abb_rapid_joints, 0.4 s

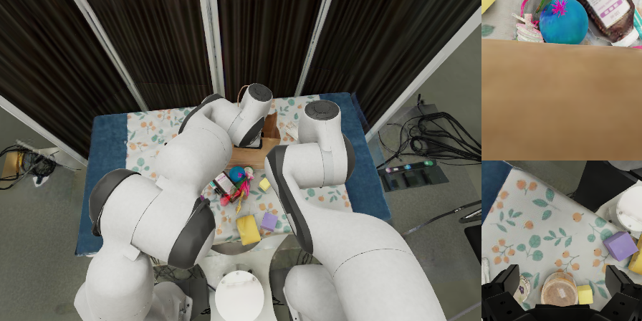R joints -12 -35 14 -157 3 115 102, 308 -257 245, -15 -9 -99, -51 86 0, 85. L joints -42 28 9 -108 6 130 103, 521 -72 108, 1 18 -98, 12 98 18, 61. Camera 61 -36 1045, 39 -3 -92, -11 -99 -2
T_ROB_R: MoveAbsJ [-12.3,-34.9,14.2,-157.0,3.0,114.6,101.7], vmax, fine, tool0;
T_ROB_R: g_MoveTo 84.7;
T_ROB_L: MoveAbsJ [-42.4,27.8,8.9,-108.1,5.9,130.2,103.4], vmax, fine, tool0;
T_ROB_L: g_MoveTo 61.2;

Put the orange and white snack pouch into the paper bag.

T_ROB_R: g_MoveTo 84.9;
T_ROB_L: MoveAbsJ [-43.6,28.1,10.0,-107.3,7.6,129.0,101.9], vmax, fine, tool0;
T_ROB_L: g_MoveTo 73.0;
